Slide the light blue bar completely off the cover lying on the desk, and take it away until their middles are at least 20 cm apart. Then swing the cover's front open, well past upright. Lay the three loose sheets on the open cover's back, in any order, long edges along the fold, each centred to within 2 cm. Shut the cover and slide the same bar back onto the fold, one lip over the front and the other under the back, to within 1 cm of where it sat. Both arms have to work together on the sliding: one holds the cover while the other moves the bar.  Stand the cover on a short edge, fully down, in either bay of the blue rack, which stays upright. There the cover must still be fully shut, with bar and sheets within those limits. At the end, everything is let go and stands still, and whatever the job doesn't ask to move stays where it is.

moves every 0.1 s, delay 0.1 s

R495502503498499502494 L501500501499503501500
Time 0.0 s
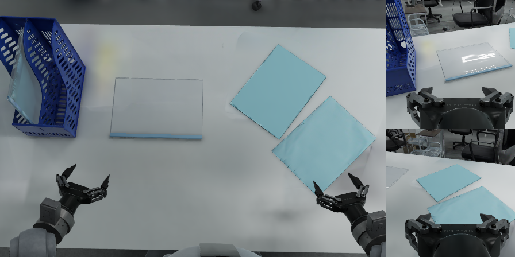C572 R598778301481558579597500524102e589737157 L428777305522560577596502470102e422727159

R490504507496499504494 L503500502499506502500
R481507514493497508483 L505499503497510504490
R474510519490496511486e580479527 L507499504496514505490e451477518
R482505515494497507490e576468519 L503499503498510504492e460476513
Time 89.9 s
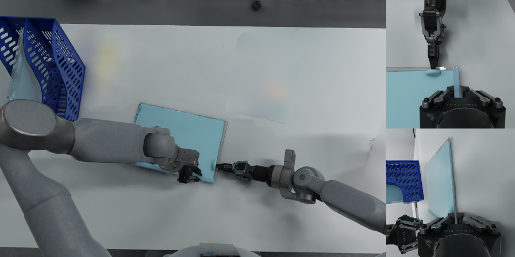C572 R517813314411539524536592483005e639728252 L506812303541591489477498403015e412678302

L498497501500500500509
L488487502500500500513e493485493
L479478504500500501507e484478486
R500499500 L472478505500500501507
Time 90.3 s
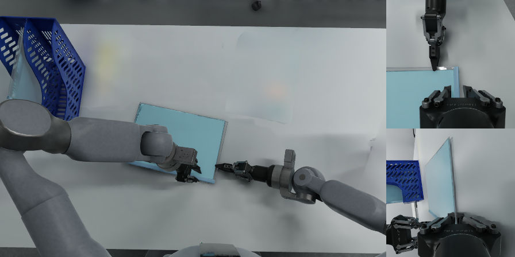C572 R517813314411539524536592483005e639728252 L503806304541590488476498403029e408674299

R500498500501500501496 L469482504501500500500
R500497500 L468485504
R500495500503500502496 L468488504501500499500
R500492501504499503496 L466491505501501499500
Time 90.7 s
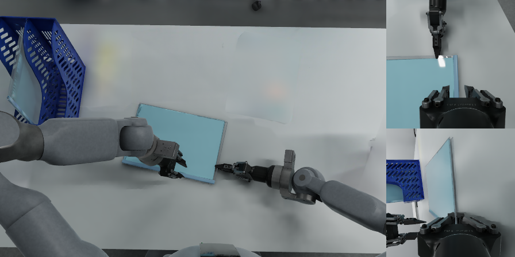C572 R517812314411538525535592485005e639728251 L490799306542590490475501403032e399668290

R500492501504499504496 L464493505501501500500
R500495502503500503496 L477496505
R500495502502500503497 L476497505501500500506
R499492502503500503497 L469494505501501499506
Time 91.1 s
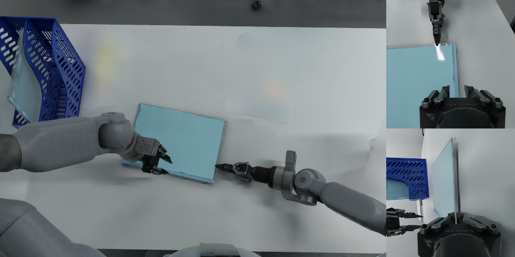C572 R517810314409533525531595490004e639728251 L478796308543590490472503404035e390666280

R499490502503499504497 L462493508501499499505
R499492502502499503497 L476496506e485503480
R499493503501500502497 L476497506501500500500
R498490503502500503498 L469494506
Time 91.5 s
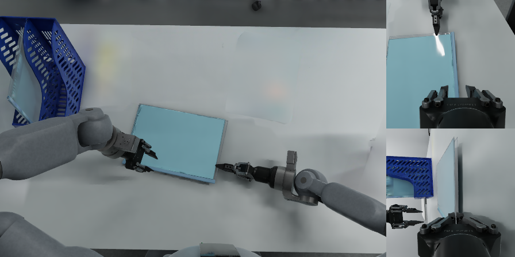C572 R517809314408530525529595492003e639728251 L469793310544589490471504404037e385666272

R498487503502500504498 L462493509502500500500
R499491502501501503498 L476496506
R500491502501501503498 L476496505501499499506
R499489502502500504498 L469494505501501499506
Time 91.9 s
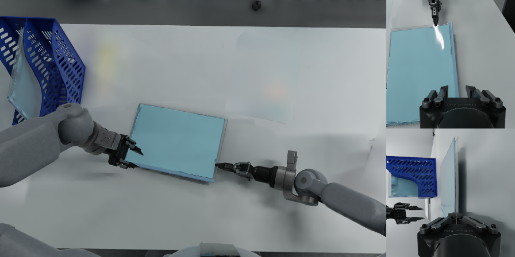C572 R517805314407525525524597494003e639728251 L456790312545589492469507405040e379667263

R499488503502500504498 L462494508
R499492503 L476496506
R499490502502500503499 L477497508504500498500e489515475
R499486502503500504499 L471495509508501496500e485524463
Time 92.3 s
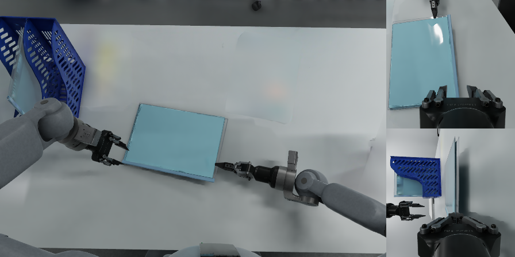C572 R516803314406522525522598495002e639728250 L447787315546588493467510406043e375671254

R499487503502500504499 L477498512512499495500
R499487503502500504499 L491502512515500494500
R500488502502500503499 L500504509516500493500
R501490502502501502499 L501503509517500492500
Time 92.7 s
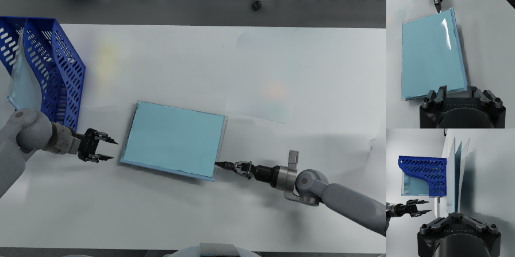C572 R516800314405518525518598498002e639728250 L440787320554584512469533411043e371685237

R500490502502501503499 L502503509517501492500
R499489501502500503499 L501503510517500492500
R500490502 L501502511517500492500
R500489503502500503499 L500504509516500492500e507525474
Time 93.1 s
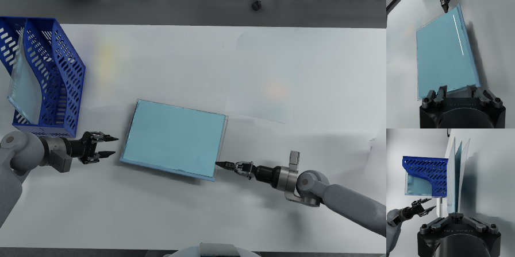C572 R517797314405515526516599499002e640728249 L442788326565569533473562426043e372703219

R500488503502500503499 L498505509516500493500
R500490503 L498506508516500493500
R500490503501500502499 L498505509516500492500
R500489503501500503499 L497506510516500492500
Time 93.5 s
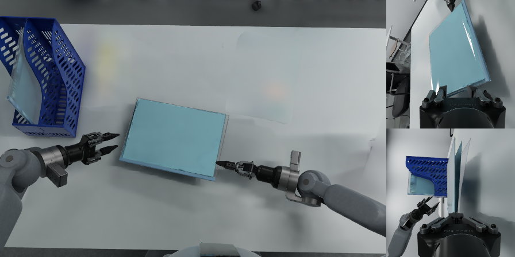C572 R517795313404513526514599500002e640728249 L442789330572550547479581445043e376714212

R500490503501500503499e500502496 L497506511516499492500e511524493
R501491503 L497506511516499492500e504511503
R501491503501501502499 L496507509516500493500
R501490502501501503499 L496508508516500493500
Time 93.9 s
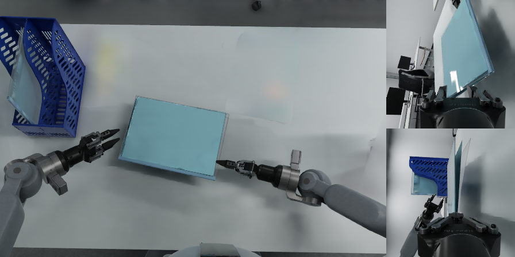C572 R517793314404511526512599501002e640728248 L442789334578527557489594469043e380724212

R500490501501500503499 L496509509516500493500e505517515
R500491502 L496509510516500493500e510524516
R500492502 L495511510515499493500
R500492503501500502499 L496512510514499494500
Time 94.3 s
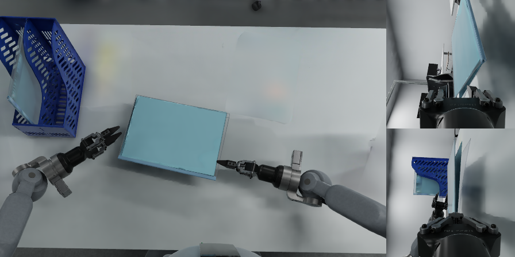C572 R517792314404510526511599501002e641728248 L443790338580507559499600491043e382731217

R499492503 L497515508508499496500e509517520
R500494503 L498515507503499498500e500503520
R500495503 L499514503502500500500
R499495503 L500512502
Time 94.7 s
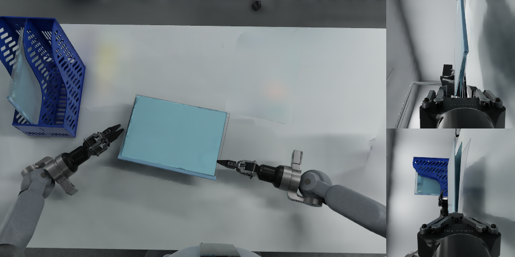C572 R517792314404509526510599501002e641727248 L443794341581497559503600500043e386737223

R499495503 L500510501e497497510
R500496502 L501508501e494493512
R499497501 L501508500
L501508500
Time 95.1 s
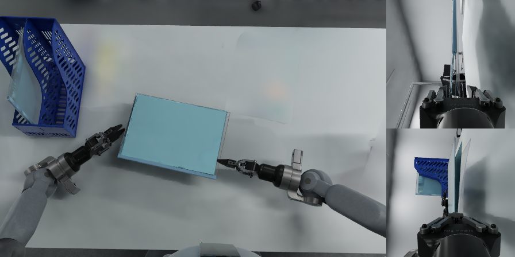C572 R517791314404509526509600502002e641727248 L444797341581497559503600500043e386737227

L500508501
L500506500e496494510
L500504499e495492509
L500504498
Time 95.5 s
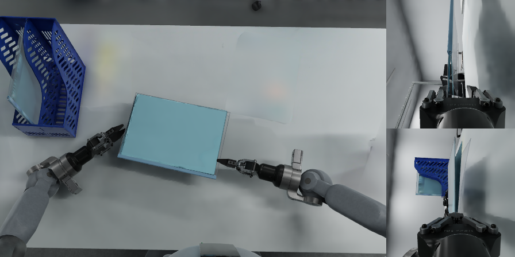C572 R517791314404508526509600502002e641727248 L444798342581497559503600500043e385737229

L499502499
L499502500
L499502500
hold
hold
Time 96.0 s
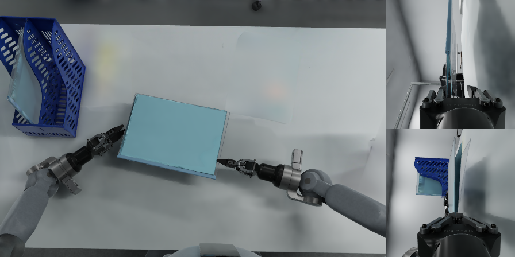C572 R517790314404508526509600502002e641727248 L444798342580498560503600500043e385735230

hold
L500494500
L501488501
L509488506
L516492511
L518495512e500499512
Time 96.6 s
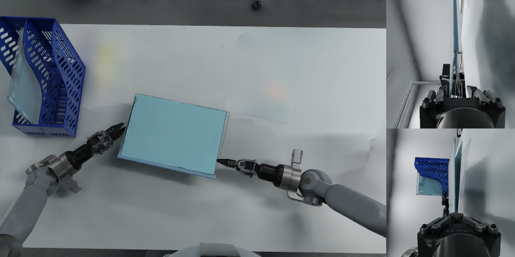C572 R517790314404508526509600502002e641727248 L448795345580498560503600500043e384734231

L515496511e499497514
L513499507
L509499505
L508498505
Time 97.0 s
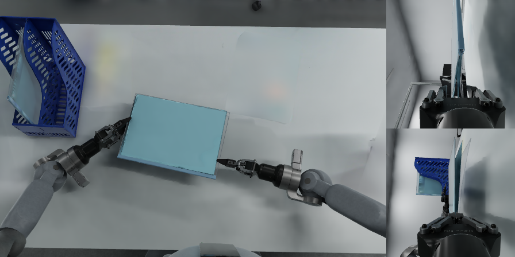C572 R517790314404508526509600502002e641727248 L451794347580498560503600500043e384734233

L508499504
L507498504e498496509
L506498503e497495510
L505499502
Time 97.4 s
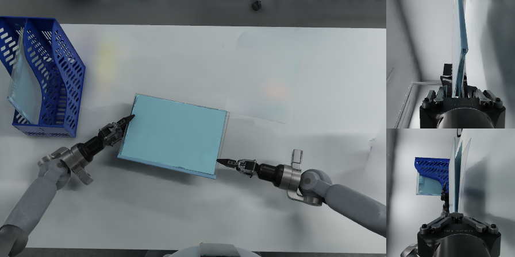C572 R517790314404508526509600502002e641727248 L454794349580497560503600500043e384734235

L504499501501500500484
L502498501501500500484
L502498499500500499476
L502498499500500500484e496493506
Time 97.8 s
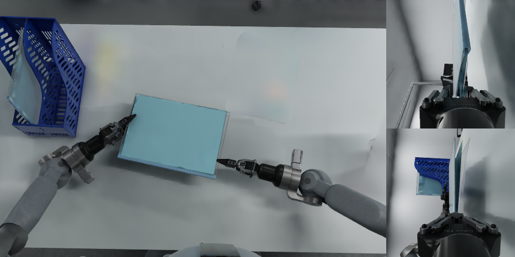C572 R517790314404508526509600502002e641727248 L454793350580497560503600501021e384733236

L501498499500501500477e495492507
L501497499500501500484
L500499500500500500492
L500499500500500500494
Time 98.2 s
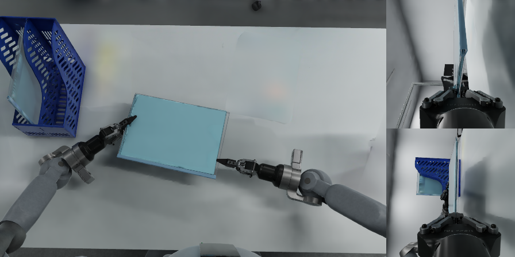C572 R517790314404508526509600502002e641727248 L455793350580497560503600501007e383732238

L500499500500500500494
L500500500500500500494
hold
L500500500
